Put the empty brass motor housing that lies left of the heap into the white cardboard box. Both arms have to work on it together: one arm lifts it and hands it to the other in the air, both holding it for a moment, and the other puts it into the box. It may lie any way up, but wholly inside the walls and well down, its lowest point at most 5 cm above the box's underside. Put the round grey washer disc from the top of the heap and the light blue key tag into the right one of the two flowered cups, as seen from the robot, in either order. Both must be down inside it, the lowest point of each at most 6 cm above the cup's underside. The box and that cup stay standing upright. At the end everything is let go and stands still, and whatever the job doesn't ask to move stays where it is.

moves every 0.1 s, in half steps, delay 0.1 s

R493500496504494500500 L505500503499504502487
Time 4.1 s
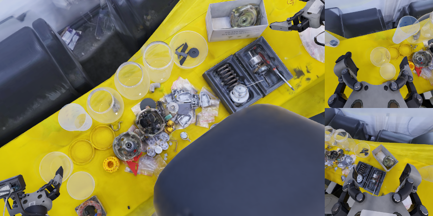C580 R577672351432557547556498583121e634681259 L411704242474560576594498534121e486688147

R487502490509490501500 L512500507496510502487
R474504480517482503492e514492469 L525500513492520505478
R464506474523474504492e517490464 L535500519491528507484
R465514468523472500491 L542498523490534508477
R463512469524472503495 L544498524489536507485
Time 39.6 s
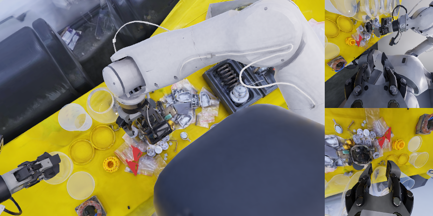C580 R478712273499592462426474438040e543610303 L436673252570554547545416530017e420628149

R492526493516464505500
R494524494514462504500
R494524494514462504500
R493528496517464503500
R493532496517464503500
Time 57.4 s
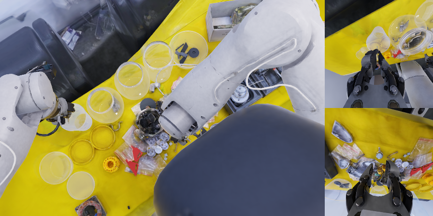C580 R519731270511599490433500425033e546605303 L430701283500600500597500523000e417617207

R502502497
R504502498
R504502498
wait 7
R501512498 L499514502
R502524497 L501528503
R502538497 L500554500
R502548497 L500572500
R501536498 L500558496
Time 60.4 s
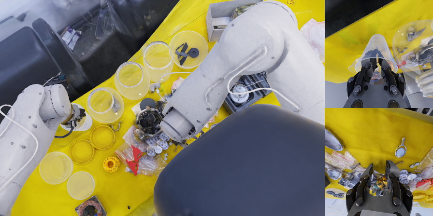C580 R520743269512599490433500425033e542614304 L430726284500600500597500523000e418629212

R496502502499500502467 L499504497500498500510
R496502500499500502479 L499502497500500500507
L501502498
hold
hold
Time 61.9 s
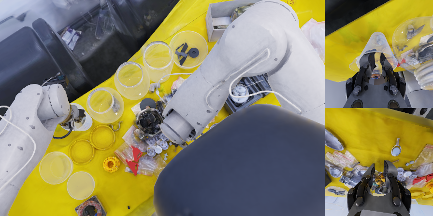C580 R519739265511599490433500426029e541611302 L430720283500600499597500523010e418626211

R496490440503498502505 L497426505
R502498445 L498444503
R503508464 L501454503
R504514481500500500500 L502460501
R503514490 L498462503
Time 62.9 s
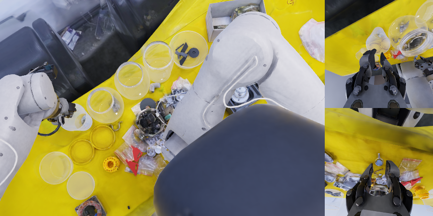C580 R518741253509599492433500426034e536615299 L431701283501600500597499523010e417617208

R502510501 L497486501
R502508501 L500490500
R502508501 L500494500
R502510501
R502506501500500500466 Le503486502
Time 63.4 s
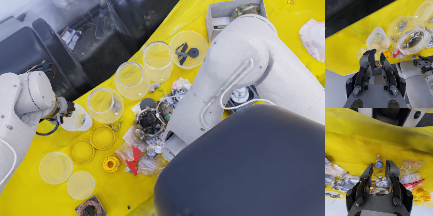C580 R518743253509599491433500426034e535617299 L430700283500600500597500523010e417614208

R502504501500500500466 Le503486502
R499502497499500502479 L496498500
R499502497499500502479
R499502497499500502479
hold
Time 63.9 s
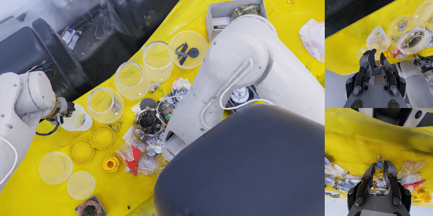C580 R519743254509599492433500425022e536617299 L430700283500600500597500523010e418612207

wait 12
R498494499497504501490 L508496498503498495500
R497484501497506501490 L515492497505496491500
R495466509496516500490 L531482495508494482500
R491454515493522500490 L544476493511492474500
R484454528490530501490 L550472490512490468500
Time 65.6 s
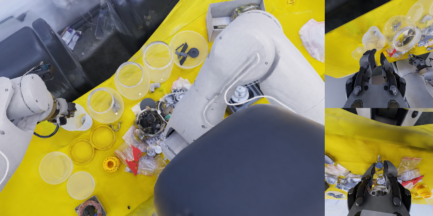C580 R518738254508599488427497432023e540614301 L435696283512599506595487527010e416613202

R478460533487536502490 L554470490514488464500
R476464537486540504490 L554470490516488465500
R475464539486540504490 L554474488515488467500
R475464539486540501490 L557482487514490464500
R473464538486540501490 L555490489514490464500
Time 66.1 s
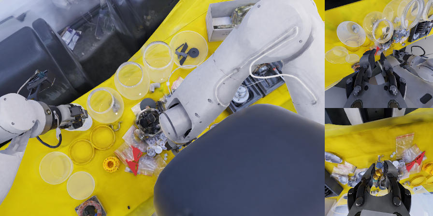C580 R512729261501597474409490459023e552609308 L449688281540589522583455533010e412618189

R473464538487540502490 L554498488513488466500
R475462539487540502490 L555502486513488466500
R475462539486540504490 L555504486513488466500
R475464539486540504490 L553504485513490466500
R474464536486540501490 L551504484513490466500
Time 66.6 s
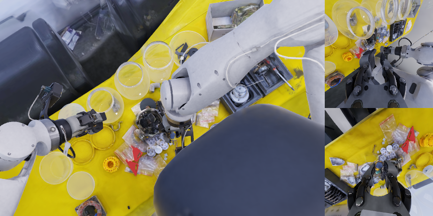C580 R506721269490593464401486493023e563607313 L462687279561569538561428532010e412625178

R473464533486540501490 L549506485511490469500
R469464528487538502490e542504511 L538506487506492478500
R465464524487538502490e536504510 L527504490504496486500e503522483
R462464517485540503490 L513502494502498492500e502516489
R463466515486538504490 L505502496
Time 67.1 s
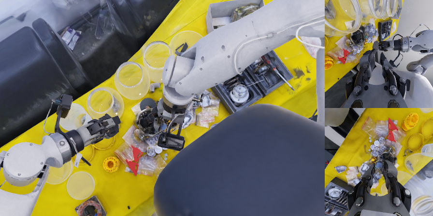C580 R498712274476588458405488529023e572606315 L470688277570555547545416530010e412629173

R462464517487538502490
R462464517487538502490
R461464519487538502490
R464464518487538502490
R465464516486536504490
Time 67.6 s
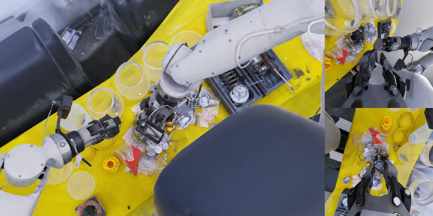C580 R488704277461582459421492560023e575605315 L470688277570554547545416530010e412630172

R469466514487532502490
R481476509492522502490
R483480509495518501490e514504504
R484482507493518500490
R484482504492516502490
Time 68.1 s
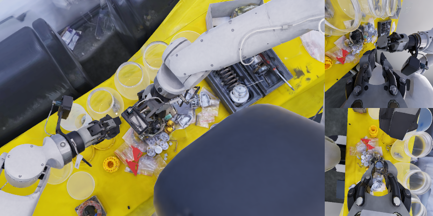C580 R482698280452579462435497576022e577605315 L470688277570554547545416530010e412630172

R488488505495512501490
R492490505496510500490
R495492504497508501490
R494492503497508501490
R494490503497508501490
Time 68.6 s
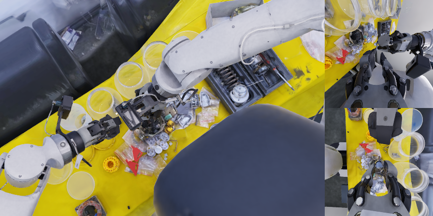C580 R480697280448578464442499582022e578605315 L470688277570554547545416530010e412630172

R494490503496508502490
R494490503497508501490
R496494502
R500496500
hold
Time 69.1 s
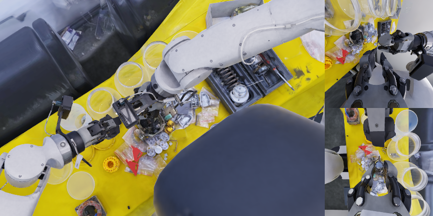C580 R479695281447577465446500584022e578605315 L470688277570554547545416530010e412630172

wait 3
L511510502
L520518502
L521516501
L518514501
L516512505
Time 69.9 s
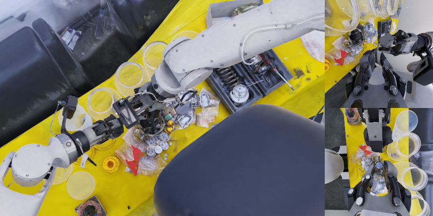C580 R479695281446577465446500584022e578605315 L473690278570554547545416530010e412631174

L514514504
L511512504
L508510502
L507508504
L507510504
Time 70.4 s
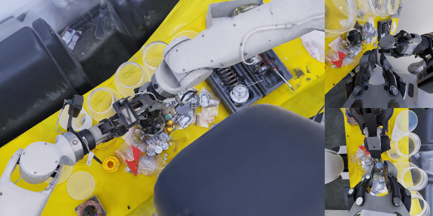C580 R479695281446577465446500584022e578605315 L476692279570554547545416530010e412632176

L509510505
L502508504499500502490
L499506502499500502490
hold
hold
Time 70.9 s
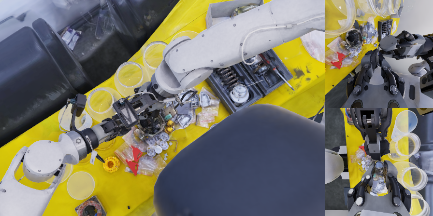C580 R479695281446577465446500584022e578605315 L477693279570555547546416530001e412633177

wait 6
R500500500499498502514
R500500500499498502512
R500500500500500500510
hold
hold
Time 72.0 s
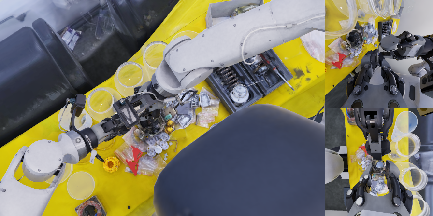C580 R479695281446577465446500584033e579605315 L477694280569555547546416530001e412633177

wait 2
R509496505 L494492494
R519492511 L484486488
R542480515 L470478484499500502500
R561470515 L463472485498502503500
R556470512 L465474489
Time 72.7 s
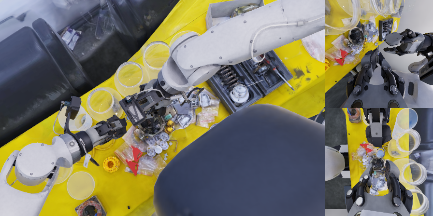C580 R486692283447577465445500584033e587603314 L472691276570556544547417531001e412631174

R557476506 L464484497498502511500
R567482497 L464494502494504518500
R573482494 L464492509494506518500
R546488497 L479492508498504511500
R545494494 L478496510496504514500
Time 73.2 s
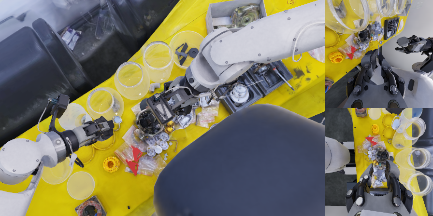C580 R501687282446577465446500584033e605603311 L465689276565565540556424532001e412628174

R561500487 L473502510493506519500
R571500482 L470500515492506521500
R547498488e567534481 L479500511494504515500
R540496491e561536480 L474502513492508521500
R544498489 L459506515489510531500e500494544
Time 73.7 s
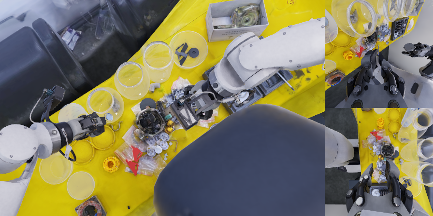C580 R514688279447577465445500584033e619607307 L459690277554578531570438534001e412625181

R530498492 L453502521487512534500e501490554
R508496498 L455500522488512532500
L450506522487512534500
L448512518486512536500
L445522514487512534500
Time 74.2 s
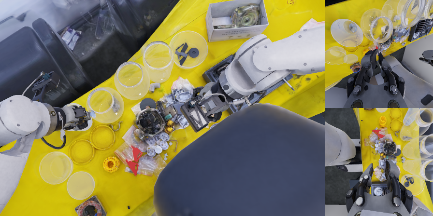C580 R518687278446577465446500584033e625611304 L446692281530594515589467531001e413621193

L448524509487510530500
L462520505490506522500
L469516505493506517500
L470514503494506515500
L473514503495504513500
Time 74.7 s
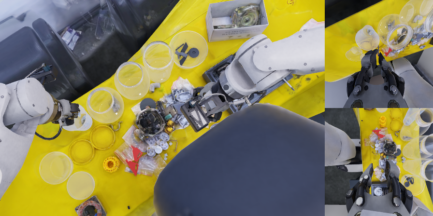C580 R518687278446577465446500584033e625611304 L436697283511599505596488527001e415618202

L480510502496504511500
L483508501497502510500e509480517
L487506502498502508500e508478514
L486504501496502507500
L488504500497502505500
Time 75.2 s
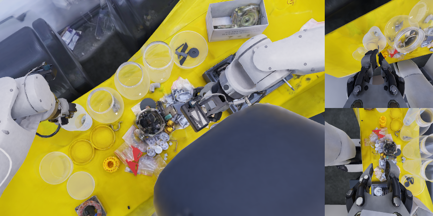C580 R518687278446577465446500584033e625611304 L432699283504600502597496525001e416615206

L487506502499502506500
L490506501
L492504502498502503500
L493502500e506486510
Le505486508
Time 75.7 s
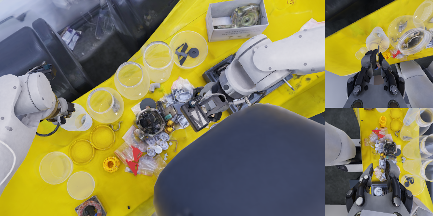C580 R518687278446577465446500584033e625611304 L431701283501600501597499523001e417614207

L496500500
hold
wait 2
L501514503
L501528503
L502554497
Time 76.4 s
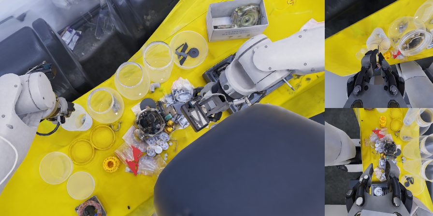C580 R518687278446577465446500584033e625611304 L430703284500600501597499523001e418614209

L502570497
L501556494
L500550496
L498548499
L500550496
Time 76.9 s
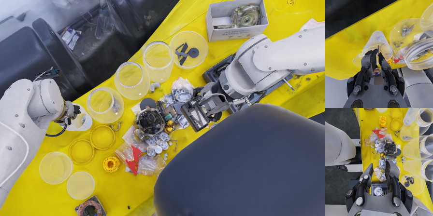C580 R518687278446577465446500584033e625611304 L430716284500600501597499523001e418620211

L500536496
L501528498
L501526498
L499524497
L499520497
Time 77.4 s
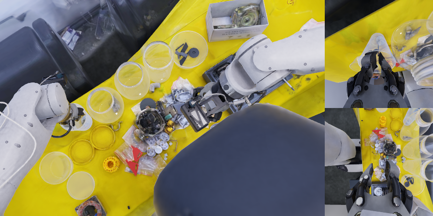C580 R518687278446577465446500584033e625611304 L431723284500600501597499523001e418623213

L499516497
L501512498
L499512497
L498512499
L499514497
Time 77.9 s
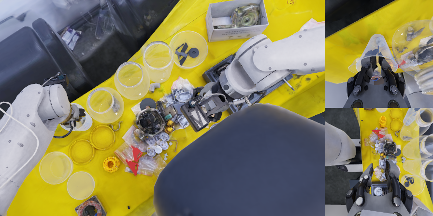C580 R518687278446577465446500584033e625611304 L430725284500600501597499523001e419625213

L501512498e499516497
L501508498499500502514e499514497
L500502500500498500510
L500500500500500500506
hold
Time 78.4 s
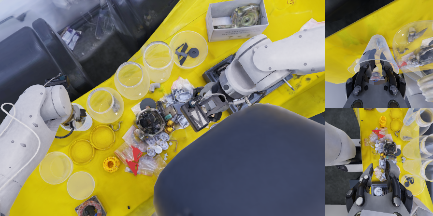C580 R518687278446577465446500584033e625611304 L430727284500600501597500523010e419627213

hold
hold
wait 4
L500488500
L500474500
L499442502
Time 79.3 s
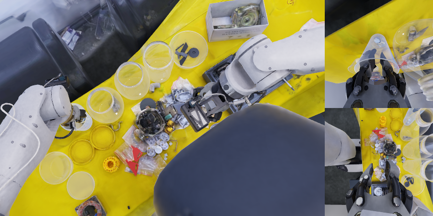C580 R518687278446577465446500584033e625611304 L430725283500600500597500523009e418625211

L500420504
L499412502511500502517
L500416496519500504517
L499428486528500507525e475484413
L501436482535500507516e475496397
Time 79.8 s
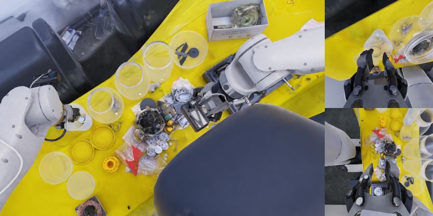C580 R518687278446577465446500584033e625611304 L430706282496599511597501523030e415618201

L506448478536500505515
L504452477535500507507
L504462481526502506500
L503474488516502505500
L502486497508500502500
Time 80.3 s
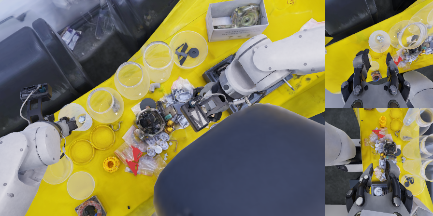C580 R518687278446577465446500584033e625611304 L430696277492593536597500523044e412618181

L502494501
hold
hold
hold
hold
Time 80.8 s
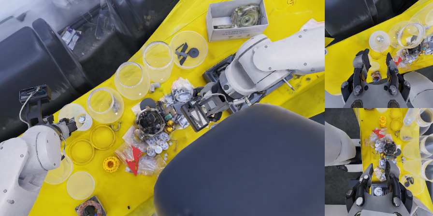C580 R518687278446577465446500584033e625611304 L430695277491593537597500523044e412618180

hold
hold
hold
hold
hold
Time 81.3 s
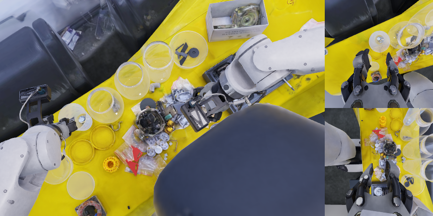C580 R518687278446577465446500584033e625611304 L430695277491592537597500523044e412618180

hold
hold
hold
hold
hold
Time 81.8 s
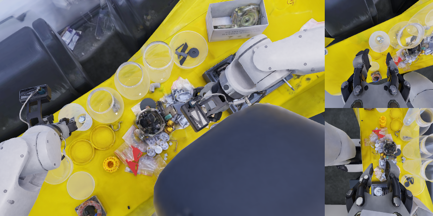C580 R518687278446577465446500584033e625611304 L430695277491592537597500523044e412618180

done
